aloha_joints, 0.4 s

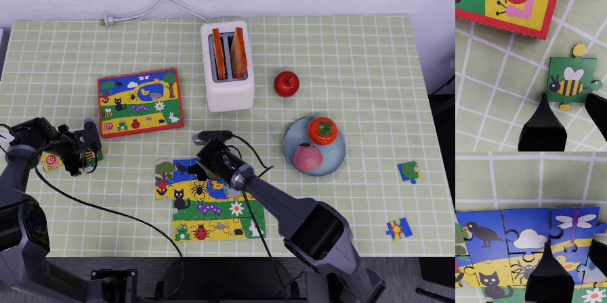R joints 47 127 -97 -1 64 47, 299 22 14, -1 -1 -100, 1 -100 1, 49. L joints 19 115 -75 -4 53 90, 360 411 10, 0 0 -100, -94 -35 0, 49. Camera 149 -3 848, 25 -1 -97, -2 -100 0
[0.328, 2.014, -1.308, -0.066, 0.924, 1.564, 0.49, 0.816, 2.215, -1.694, -0.010, 1.116, 0.820, 0.49]

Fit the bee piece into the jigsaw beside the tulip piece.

[0.328, 2.014, -1.308, -0.066, 0.924, 1.564, 0.43, 0.816, 2.213, -1.697, -0.010, 1.122, 0.811, 0.64]
